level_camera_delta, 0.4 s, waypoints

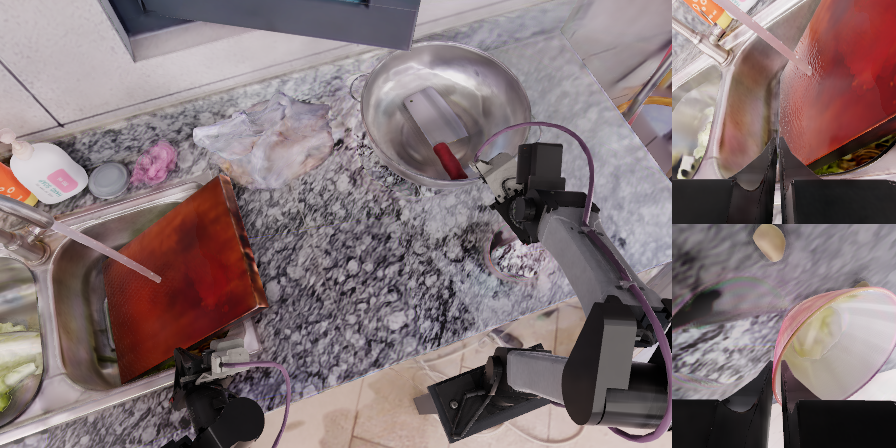R 366 791 330, 27 88 39, 78 -44 45, 5. L -254 771 100, -46 16 88, 75 60 28, 1. Camera 859, 0 92 39, 100 0 0

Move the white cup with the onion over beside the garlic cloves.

R500515504499494501495 L500500500500500501501
